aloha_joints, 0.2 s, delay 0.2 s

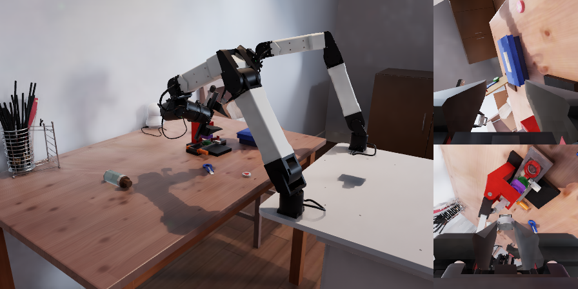R joints 19 115 104 -45 -26 90, 453 -59 195, 33 60 -73, -78 -26 -57, 24. L joints -8 123 100 -82 65 27, 355 98 155, -23 -89 -41, 26 35 -90, 44. Camera -343 1109 502, 55 -77 -33, -81 -58 1
[-0.141, 2.149, 1.743, -1.424, 1.133, 0.477, 0.50, 0.335, 2.007, 1.811, -0.780, -0.453, 1.566, 0.28]

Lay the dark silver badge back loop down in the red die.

[-0.141, 2.149, 1.743, -1.424, 1.133, 0.477, 0.51, 0.334, 2.182, 1.939, -0.838, -0.420, 1.839, 0.00]
